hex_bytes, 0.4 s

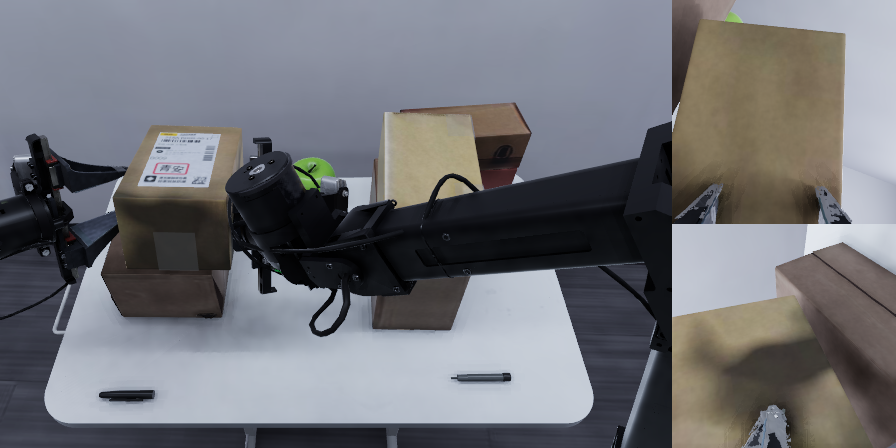R -100 484 443, -43 47 77, -2 85 -53, 0. L -235 471 440, 73 24 63, 2 -94 34, 45. Camera 698, 2 76 65, 100 -2 0

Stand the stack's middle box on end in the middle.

8CE7FC57F7F58047D0FFF55B8638909F689163F7E2
